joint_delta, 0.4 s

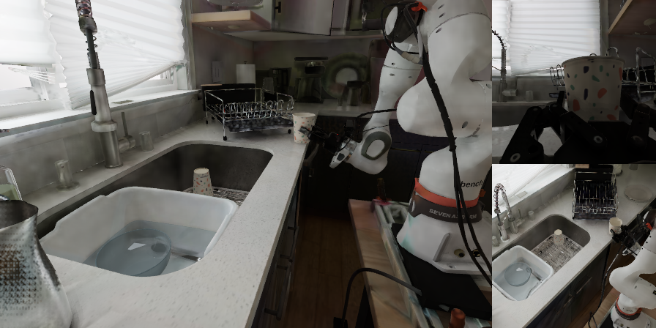R joints -89 40 10 -132 104 72 7, 350 -422 64, 91 -5 41, -5 -100 -1, 79. Camera 296 625 305, 25 -90 -37, -96 -26 0

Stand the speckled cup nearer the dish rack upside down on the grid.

R511509495515497499501499
